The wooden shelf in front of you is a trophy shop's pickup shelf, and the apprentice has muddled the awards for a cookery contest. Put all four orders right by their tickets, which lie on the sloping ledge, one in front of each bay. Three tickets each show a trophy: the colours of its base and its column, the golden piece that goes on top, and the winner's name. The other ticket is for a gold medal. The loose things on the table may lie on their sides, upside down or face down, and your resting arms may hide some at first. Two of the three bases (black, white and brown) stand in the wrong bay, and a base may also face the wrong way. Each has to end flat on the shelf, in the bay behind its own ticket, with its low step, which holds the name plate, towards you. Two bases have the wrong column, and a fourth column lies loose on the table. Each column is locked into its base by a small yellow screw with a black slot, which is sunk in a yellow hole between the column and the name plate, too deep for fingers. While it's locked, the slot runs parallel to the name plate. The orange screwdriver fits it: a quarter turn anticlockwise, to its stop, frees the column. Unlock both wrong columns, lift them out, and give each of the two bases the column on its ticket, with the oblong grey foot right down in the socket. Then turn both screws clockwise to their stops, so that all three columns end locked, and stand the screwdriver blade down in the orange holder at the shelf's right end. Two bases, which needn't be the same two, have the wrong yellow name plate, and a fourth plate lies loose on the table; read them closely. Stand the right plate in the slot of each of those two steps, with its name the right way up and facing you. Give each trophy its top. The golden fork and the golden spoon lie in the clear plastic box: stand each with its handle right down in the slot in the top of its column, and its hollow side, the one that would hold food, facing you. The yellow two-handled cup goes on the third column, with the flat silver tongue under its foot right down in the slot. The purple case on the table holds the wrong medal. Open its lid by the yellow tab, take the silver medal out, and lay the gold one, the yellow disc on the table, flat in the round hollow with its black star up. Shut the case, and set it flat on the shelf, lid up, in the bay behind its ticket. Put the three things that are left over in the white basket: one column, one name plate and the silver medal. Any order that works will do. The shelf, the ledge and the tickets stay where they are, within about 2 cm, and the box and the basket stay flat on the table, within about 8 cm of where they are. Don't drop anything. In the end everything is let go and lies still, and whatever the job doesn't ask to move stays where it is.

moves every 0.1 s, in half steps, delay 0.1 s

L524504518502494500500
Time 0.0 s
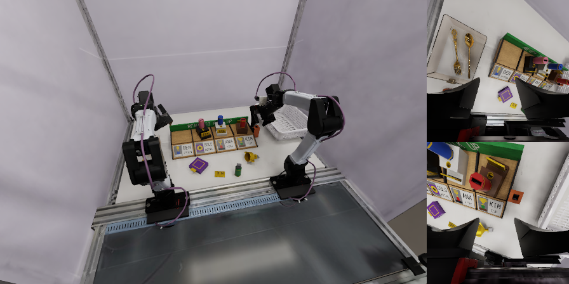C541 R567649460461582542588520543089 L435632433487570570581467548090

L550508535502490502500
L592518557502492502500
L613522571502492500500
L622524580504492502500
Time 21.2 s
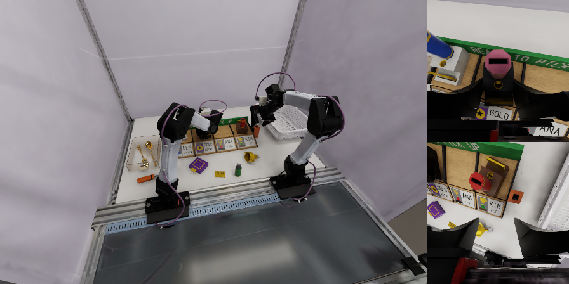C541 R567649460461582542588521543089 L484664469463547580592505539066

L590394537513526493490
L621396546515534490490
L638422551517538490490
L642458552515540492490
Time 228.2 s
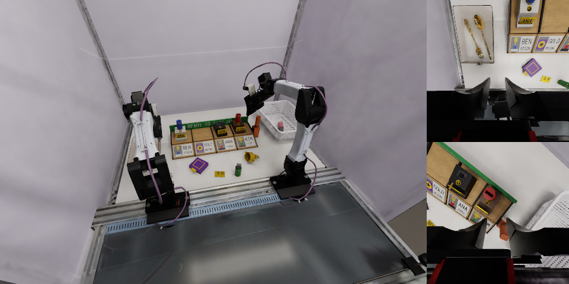C541 R556641481450575542566502575050 L434628407490581557598500518037

R443544518509476505500
R461536514504484504500
R473528511502488504500
R481524508502490502500
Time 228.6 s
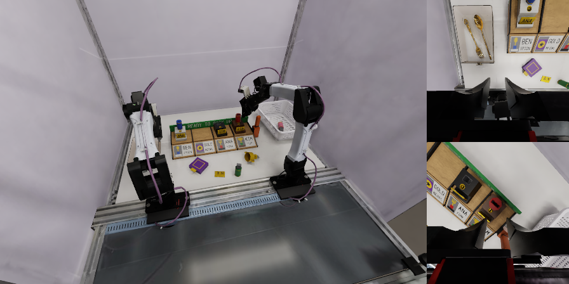C541 R549644483445572541559499581050 L434628407490581557598500518037

R482524506500492502500
R484526504498492500500
R484526502498494500500
R486522501498494500500
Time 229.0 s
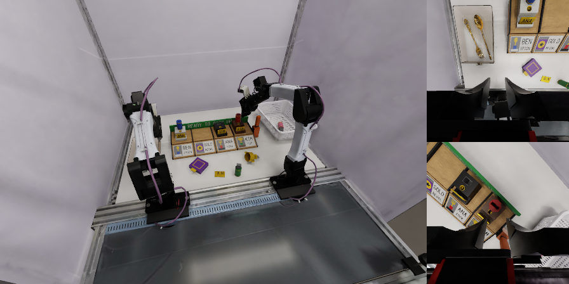C541 R549644483444572541557498582050 L434628407490581557598500518037

R490516499
R494504501
hold
hold
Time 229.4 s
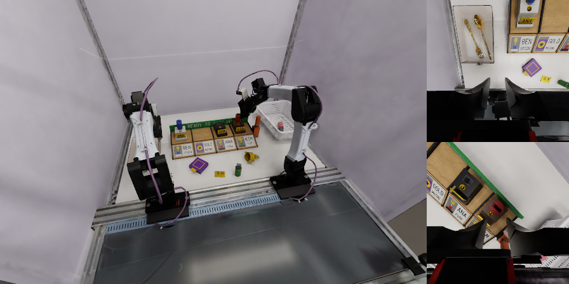C541 R547647483442572539555499583050 L434628407490581557598500518037

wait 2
R489512511
R476526524500502500500
R467536529
R465534532
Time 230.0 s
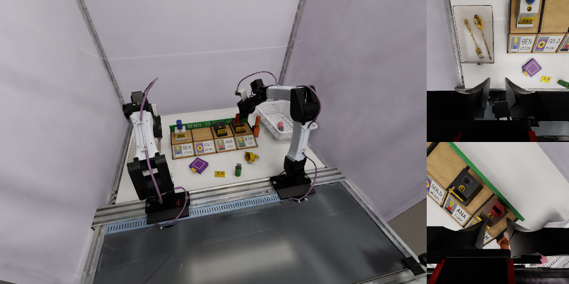C541 R544652484442573537554500584050 L434628407490581557598500518037

R473518529502506502500
R481506530504506502500
R491494527504508502500
R494488525504508502500
